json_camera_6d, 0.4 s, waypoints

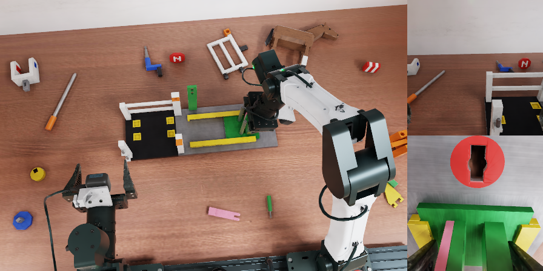R 128 -36 938, -28 35 90, 13 94 -33, 53. L -223 71 739, -11 -90 43, 99 -8 8, 96. Camera 910, 1 -33 -94
{"right": {"position": [0.128, -0.036, 0.938], "rotation": [0.952, -0.028, 0.304, 0.131, 0.936, -0.326], "gripper": 0.053}, "left": {"position": [-0.223, 0.071, 0.739], "rotation": [0.040, -0.431, -0.901, 0.993, -0.081, 0.083], "gripper": 0.096}}

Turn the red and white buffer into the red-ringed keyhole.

{"right": {"position": [0.172, -0.050, 0.921], "rotation": [0.951, -0.034, 0.307, 0.136, 0.939, -0.317], "gripper": 0.053}, "left": {"position": [-0.223, 0.071, 0.739], "rotation": [0.040, -0.430, -0.902, 0.993, -0.081, 0.083], "gripper": 0.096}}
